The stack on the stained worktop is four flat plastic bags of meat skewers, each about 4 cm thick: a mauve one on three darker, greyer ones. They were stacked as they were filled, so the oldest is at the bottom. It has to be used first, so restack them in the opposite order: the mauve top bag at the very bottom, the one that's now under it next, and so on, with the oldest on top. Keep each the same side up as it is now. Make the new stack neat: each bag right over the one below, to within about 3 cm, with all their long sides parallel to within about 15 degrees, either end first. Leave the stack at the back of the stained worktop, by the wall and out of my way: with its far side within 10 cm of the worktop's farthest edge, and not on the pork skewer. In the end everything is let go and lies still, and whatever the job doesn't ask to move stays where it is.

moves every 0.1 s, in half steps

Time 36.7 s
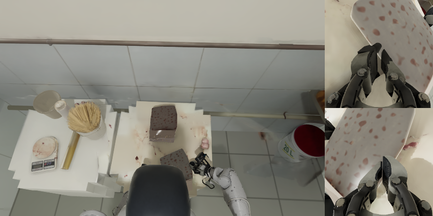C562 R544817317420548537558542570000e606766218 L502819306561541568578452459000e435767194

R473488489501494508500 L524478498505504494500
R475488488499496506500 L524478498503504492500
R475490488499496506500 L524480498503504492500
R473488489501494508500 L522480498503504494500
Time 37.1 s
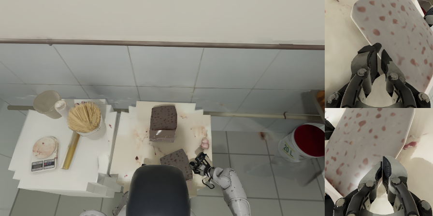C562 R544817317421548537558542569000e606766218 L502819305561541568578452459000e435767194

R473488489501494508500 L522478498503504494500
R473478489501494508500 L522468498503504494500
R473468489501494508500 L522458498505504494500
R475432492501494506500 L524422500505504492500
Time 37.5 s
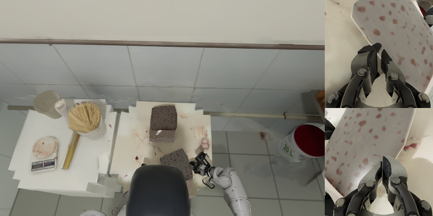C562 R544814317420548537558543569000e607765218 L502816305561541568578452459000e435767193

R475402492501496506500 L524394500503506492500
R469382513505496507500 L518374524505506492500
R463382529503498506500 L514372544505506494500
R454402564505500507500 L506392583507508495500
